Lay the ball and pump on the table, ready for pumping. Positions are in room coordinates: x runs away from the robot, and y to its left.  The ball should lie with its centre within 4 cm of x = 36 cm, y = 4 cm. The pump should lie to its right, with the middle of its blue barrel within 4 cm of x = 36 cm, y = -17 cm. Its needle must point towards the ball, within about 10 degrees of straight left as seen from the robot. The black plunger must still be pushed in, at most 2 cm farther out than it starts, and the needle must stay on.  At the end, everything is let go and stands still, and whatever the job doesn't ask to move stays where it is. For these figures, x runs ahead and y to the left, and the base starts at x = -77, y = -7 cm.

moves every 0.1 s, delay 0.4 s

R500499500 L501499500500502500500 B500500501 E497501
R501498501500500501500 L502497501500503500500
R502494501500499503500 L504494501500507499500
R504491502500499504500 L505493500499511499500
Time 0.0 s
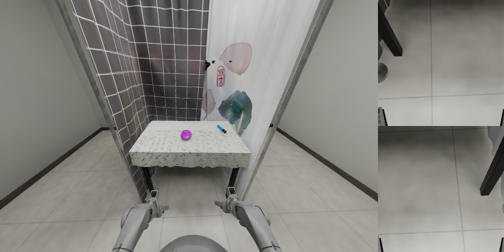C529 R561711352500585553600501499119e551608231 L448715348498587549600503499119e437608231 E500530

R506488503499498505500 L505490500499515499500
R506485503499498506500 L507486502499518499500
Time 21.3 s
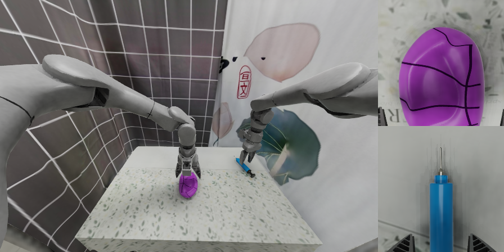C529 R592640376500600499596500529055e597519309 L498639350500600509400500505119e439500315 E500530

hold
hold
hold
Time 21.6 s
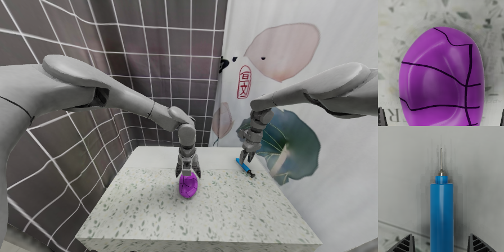C529 R592640376500600499596500529055e597519309 L498639350500600509400500505119e439500315 E500530

R500502501 L500503499
R500504502 L500506498
R500507503501500501500 L499510497
R498509504 L499513496500499500500
R499506502 L500510497
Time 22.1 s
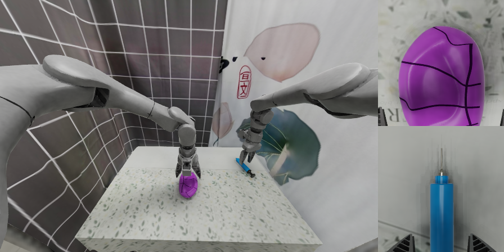C529 R592641376500600499596500529055e597519309 L498640350500600509400500505119e439500315 E500530

R499506502 L500509497
R498508503 L500511498
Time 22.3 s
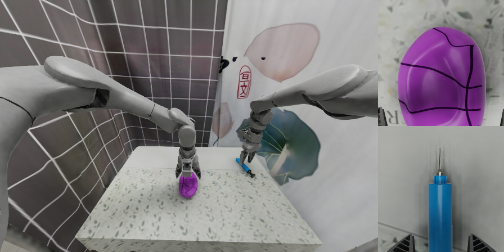C529 R593642376500600500596500529055e597520310 L498641349500600509400500505119e439501315 E500530

R498510502 L500512497
R497509502 L500511498
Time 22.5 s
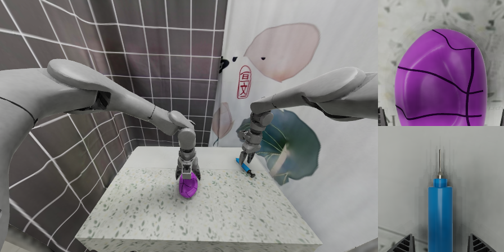C529 R593643377500600500596500529055e597521310 L498643349500600509400500504119e439502316 E500530

R498508502 L500510499
R498507502 L500509500
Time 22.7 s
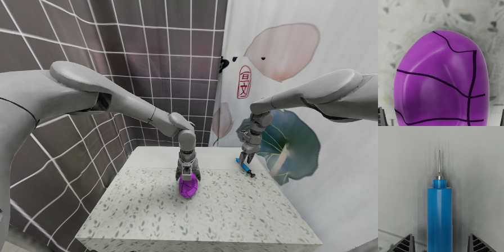C529 R593644377500600500596500529055e597522310 L498645348500600509400500504119e439503316 E500530

R498506501 L500508500
R498506501 L499507500
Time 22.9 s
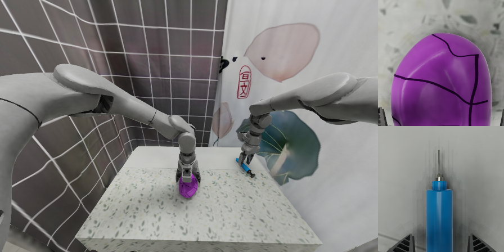C529 R593646378500600500596500529055e596524310 L498647348500600509400500504119e440504316 E500530

R499503501500500500495 L499504500500500500495
R498501501500500500495 L500501501500500500495
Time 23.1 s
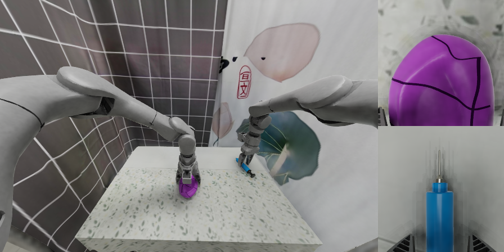C529 R592648378500600500596500529055e596525311 L498649347500600509400500504119e440506317 E500530

R498500501500500500490 L499501501500499500490
R499500501500500500490 L499500501500499500490
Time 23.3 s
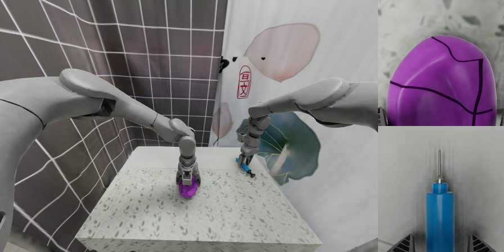C529 R592649378500600500596500529055e596526311 L498651347500600509400500504119e440506317 E500530

R499499501500501500490 L499500501500500500490
R499499501500501500490 L499500500500500500490
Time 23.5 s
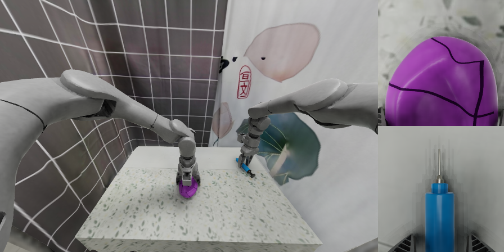C529 R592650378500600500596500529052e595527311 L498652347501600509400500504117e440507317 E500530

R498500500500500500490 L499500500500500500495
R499500500500500500490 L500500500500500500495
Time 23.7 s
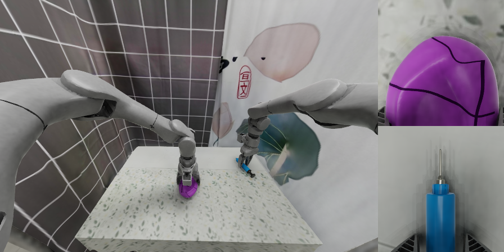C529 R592650378500600500596500529043e595527311 L498652347501600509400500504110e441507317 E500530

R499500500500500500490 L500500500500500500495
R499500500500500500495 L500500500500500500505
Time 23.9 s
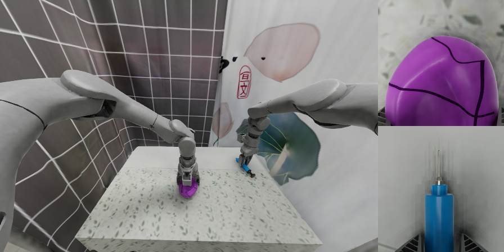C529 R592650378500600500596500529034e595527311 L498652347501600509400500504108e440507317 E500530

R499500500500500500495
R499497500500500501495 L500497501
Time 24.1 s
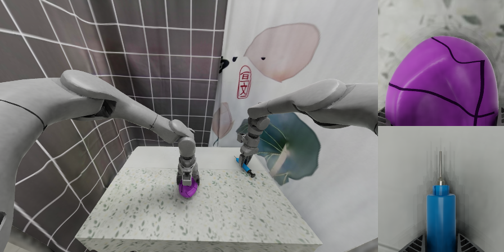C529 R592650378500600500596500529029e595527311 L498652347501600509400500504108e440507317 E500530

R499495500500500501505 L500495501
R497489501 L499489503
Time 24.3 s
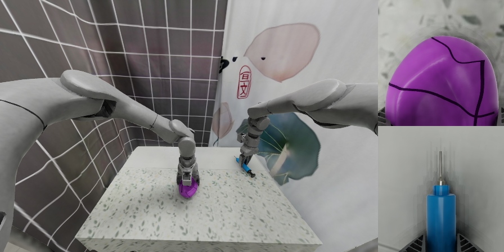C529 R592650378500600500596500529028e595527311 L498652347501600509400500503108e440507317 E500530

R496485501 L498484504
R490480503 L496479509
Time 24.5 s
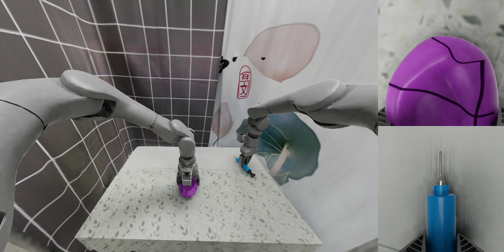C529 R592650378500600500596500529028e595527311 L498652347501600509400500503108e440507317 E500530

R485478505 L493476514
R481478506 L492476517
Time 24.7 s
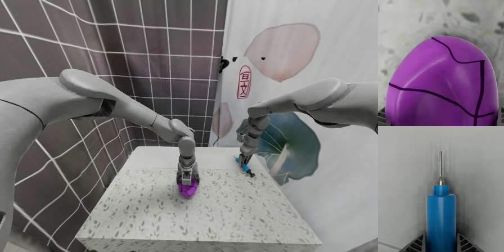C529 R591649378499600500596501529028e595526311 L498651348500600510400500503108e440507317 E500530

R480479506 L492478518e491495497
R485484505 L494483515e493498498
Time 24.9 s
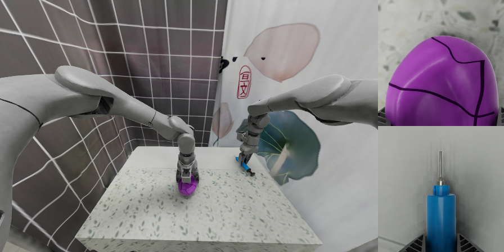C529 R590646378499600500596501529028e595524311 L497647349500600510400500504108e439504316 E500530

R490488505 L494490510
R496493503 L497495504
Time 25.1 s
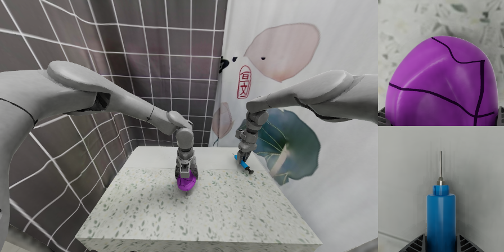C529 R587643379499600500596501529028e594522311 L496644351500600510400500504108e438503316 E500530

R499497503 L501497501
R500498502 L502499499
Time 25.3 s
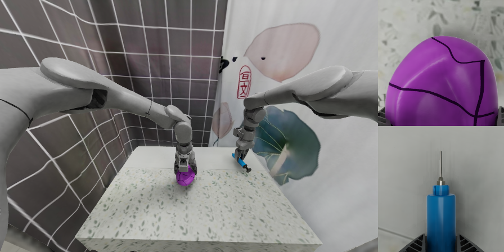C529 R582639380499600500596501529028e592520312 L494639356500600510400500504108e436501315 E500530

Re497496501 L501499498
L501499498
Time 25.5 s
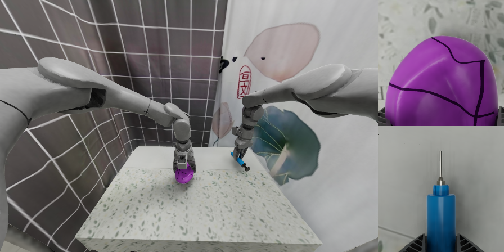C529 R581637380499600500596501529028e591520313 L493637358500600510400500504108e436501315 E500530

R500498503 L501499498
L501499499
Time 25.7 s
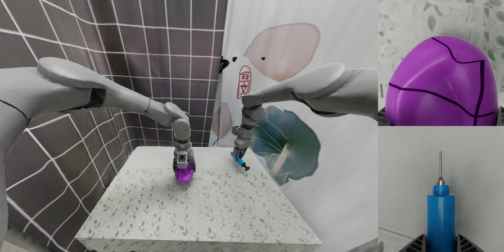C529 R581637380499600500596501529028e591519313 L493637358500600510400500504108e436501315 E500530

hold
hold
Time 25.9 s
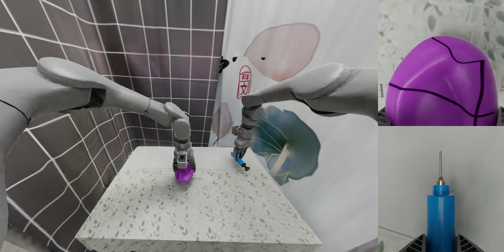C529 R581637380499600500596501529028e590519313 L493637358500600510400500504108e436501315 E500530

hold
hold
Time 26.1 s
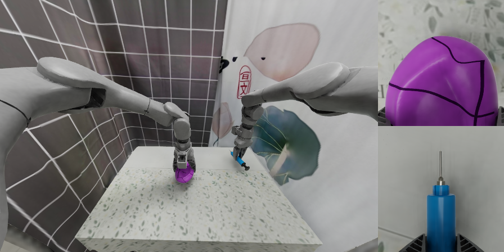C529 R581636380499600500596500529028e590519313 L493637358500600510400500504108e436501315 E500530

hold
hold
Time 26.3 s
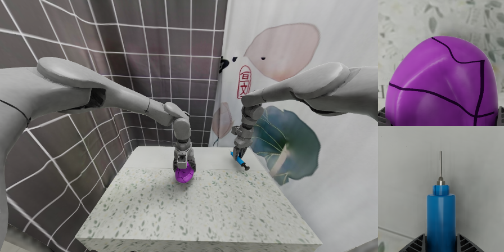C529 R580636380499600500596501529028e590519313 L493637358501600509400500504108e436501315 E500530

R497500500500498499500 L499500503
R495500501500496499500 L497500505
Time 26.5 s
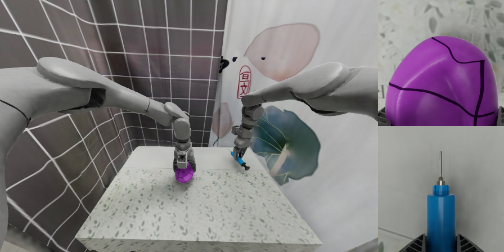C529 R581636381499600500596501529028e590519313 L493637358501600509400500504108e436501315 E500530

R492500501500493499500 L495500509500498500500
R490500502500491499500 L494500512
R487500502500490499500 L493501512499498500500
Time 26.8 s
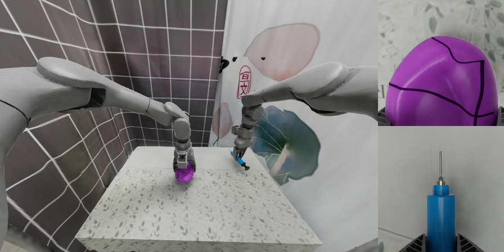C529 R580636381499600500596500529028e590518313 L493637358501600509400500503108e436501315 E500530

R491500501500493499500 L496502507
R490500501500493500500 L496502508
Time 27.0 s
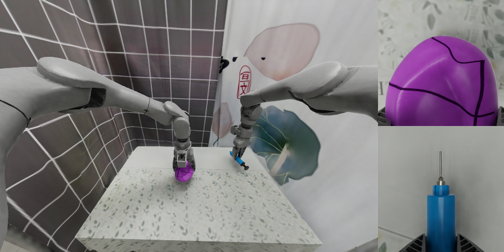C529 R579636381500600500595500532028e589518313 L492636359500600510400500503108e436501315 E500530

R489500502500492500500 L495501510500499500500
R487500503501491499500 L494501512500498500500
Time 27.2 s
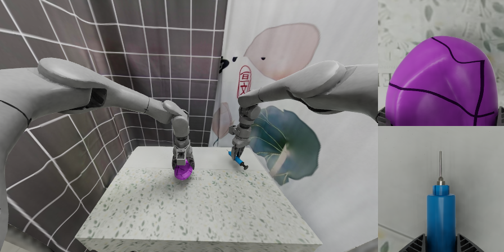C529 R577636381500600500592500538028e588517314 L491636362500600510400500501108e436501315 E500530

R486500503501490499500 L494501512500498500500
R490499502500492499500 L496502508
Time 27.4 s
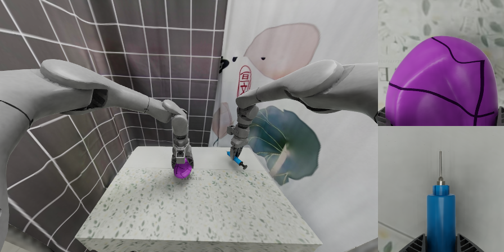C529 R575636382501600500590499543028e587517314 L490636364500600509400500501108e436502315 E500530

R490499502500493499500 L496502508500499500500
R489500503501492499500 L495502510500498500500
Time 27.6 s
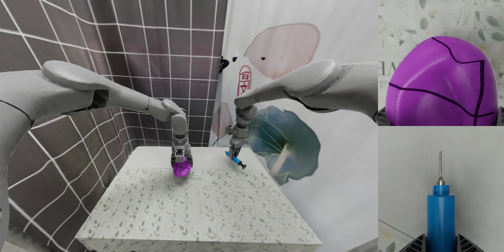C529 R573636382501600500588499547028e586517314 L488636366500600509400500500108e436502315 E500530

R487500502500490499500 L494502512
R487500502500490500500 L494503512499498500500
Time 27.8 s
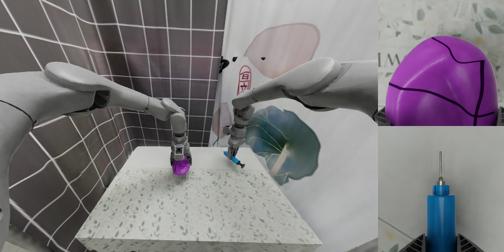C529 R571636382501600501585499553028e585516314 L487636369500600509400500498108e437503316 E500530

R491500502501493500500 L496503508
R492500502501493499500 L496503508
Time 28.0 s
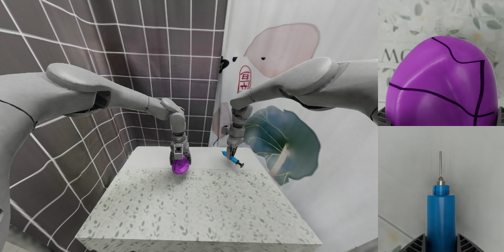C529 R569636383502600501582498557028e583515315 L486636371499600510400500497108e437503316 E500530

R491500503501491498500 L495504510500499500500
R487501502500490499500 L494504512500498499500e500510503
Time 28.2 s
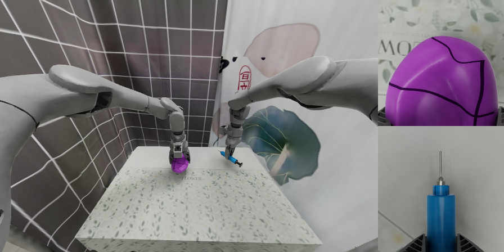C529 R566636383502600501578498562028e582515315 L484636374499600509400500496108e438504316 E500530

R487501502500490499500 L494504512
R492501502500493499500 L492505509500499501500
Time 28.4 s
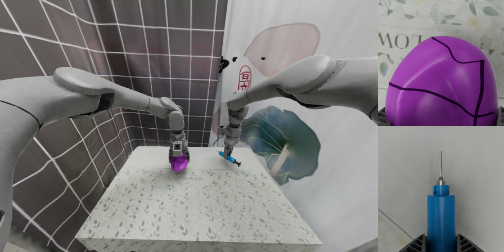C529 R564636384501600502575498566028e581514315 L484636375499600509400500495108e439505317 E500530

R491501501500493499500 L493506509500499501500
R490501502501491499500 L494507510500498501500
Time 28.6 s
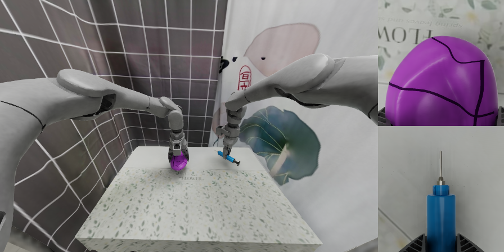C529 R562636384502600503571497570028e580514315 L483636378500600509400500494108e439507317 E500530

R487502502501489499500 L493508511
R488501502500490499500 L495507509
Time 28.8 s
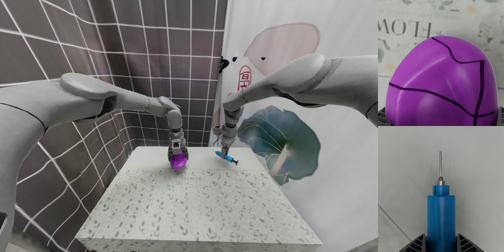C529 R559636385502600503567497575028e579514316 L482637380500600509400501492108e439508318 E500530

R488501502500490499500 L495507508500499500500
R488502503501489499500 L495508507
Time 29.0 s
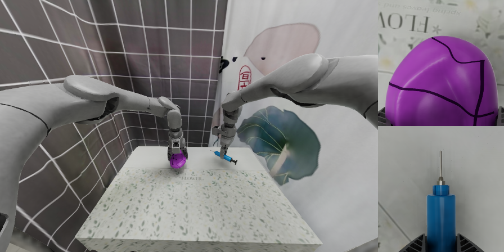C529 R557636385502600503563496578028e578513316 L480637382499600509400500491108e441510318 E500530

R487503502501489499500 L495509507
R489502502500490499500 L496509506
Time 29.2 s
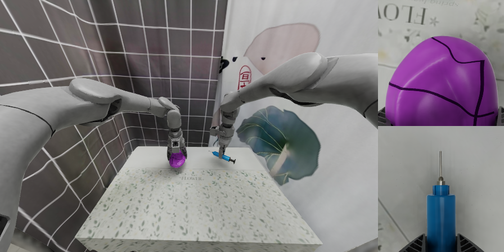C529 R554636386502600504557496582028e577513316 L479638384499600509401500490108e442511319 E500530

R489502502500490499500 L497509505500499500500
R488503503501490500500 L498509504
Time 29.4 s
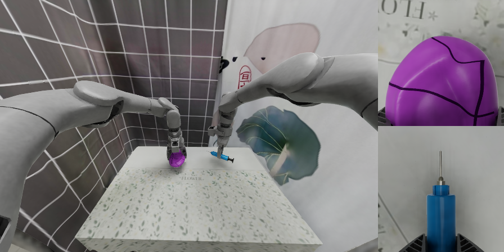C529 R552636387502600504551495586028e575513316 L478639386499600509401500489108e443513319 E500530

R487505501501489500500 L498509503
R488505500500490499500 L498509503
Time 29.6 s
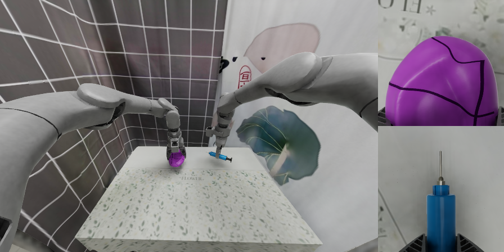C529 R549636387502600505546494589028e574513316 L478640387499600509401500489108e444514319 E500530

R488505501500490499500e496507502 L498508502
R488506502501490499500e498508502 L498508501
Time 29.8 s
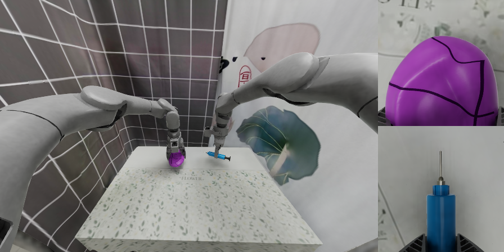C529 R546636388502600506538494592028e573512317 L477642388499600509401501488108e445516320 E500530

R487508501500490500500 L498508501
R488508500500490500500 L498507502
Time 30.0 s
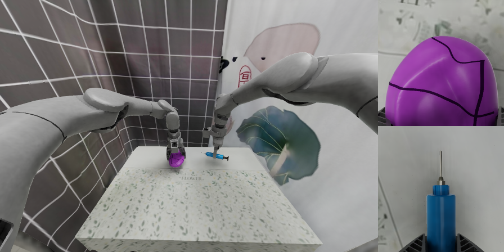C529 R544637388501600506533494594028e572512317 L477643389500600509401501487108e446517320 E500530

R488509501500492500500 L498507501
R491510500500493499500 L498506501
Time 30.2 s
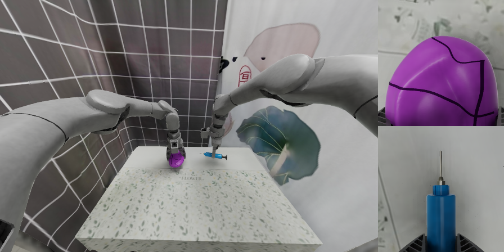C529 R542637389502600507526493596028e571513317 L477644389500600509401501487108e446518320 E500530

R492510500500493499500 L498506500
R493509500500494500500 L498506500
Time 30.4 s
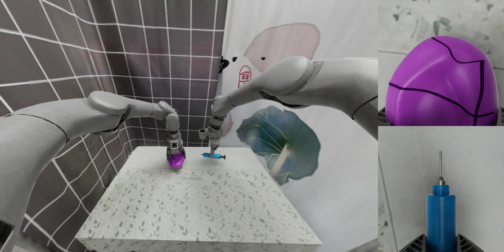C529 R538638390501600508518492598028e571515317 L477645389500600509401501487108e447519320 E500530

R495508501500495500500 L498505501
R498506500500496499500 L498504501
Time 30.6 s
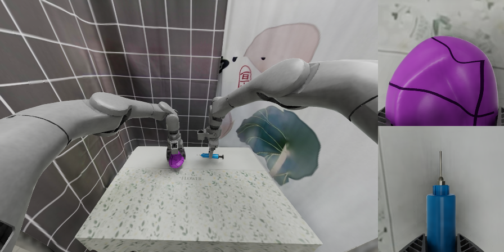C529 R536639390500600508513492599028e570516318 L477646390500600509401501487108e448520320 E500530

R498507500500497499500 L498505500
R499508500 L498505500
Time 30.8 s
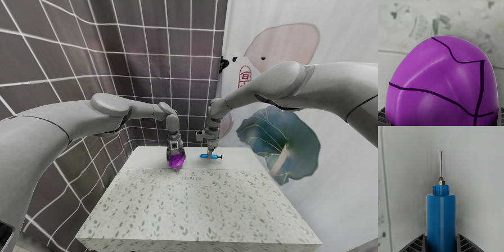C529 R534641390500600508508492599028e569517318 L477647390500600509401501488108e448521320 E500530

R499509499500498499500 L498505500
R500508500500497499500 L498504500
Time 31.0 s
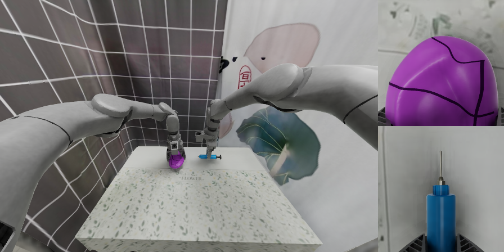C529 R533642390500600508505492600028e568518318 L477647390500600509401501487108e448521320 E500530

R499507501 L498504501
R500506500 L498504501
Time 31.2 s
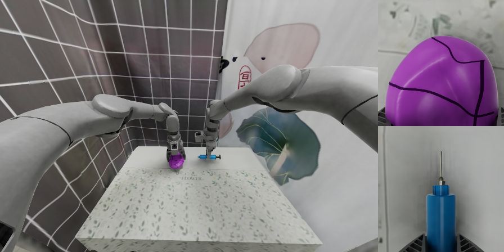C529 R532642391500600508504492600028e568518318 L477648390500600509401501488108e448521320 E500530

R500505499500499500500 L498504500
R501505499 L498504500
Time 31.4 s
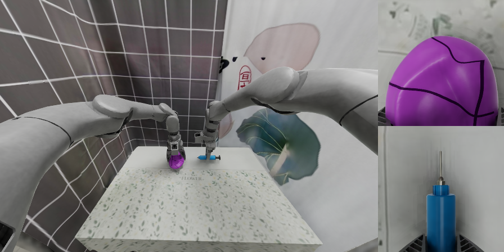C529 R532644390500600508503492600028e567519318 L477648390500600509401501488108e449522320 E500530

R501506500 L497504500
R501506500 L497504500
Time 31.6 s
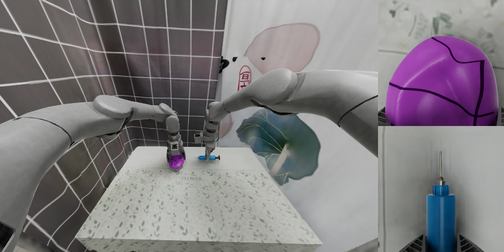C529 R531645391500600508502492600028e567520318 L477649390500600509401501487108e449522320 E500530

R501505501501498499500 L497504500
R501505501 L497504500
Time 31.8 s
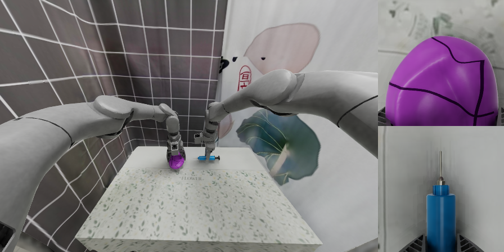C529 R531645391500600508501492600028e567520318 L477649390500600509401501487108e449522320 E500530

R501505500 L498504500
R501505500 L498504500
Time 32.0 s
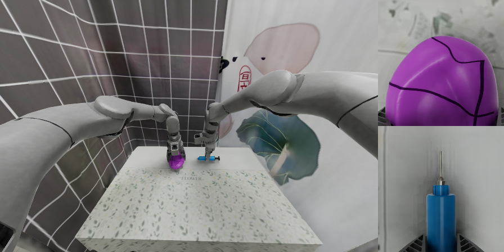C529 R531646390499600508501492600028e567521319 L477649390500600509401501487108e449522320 E500530

R501505500 L498504499
R502505501 L497504499
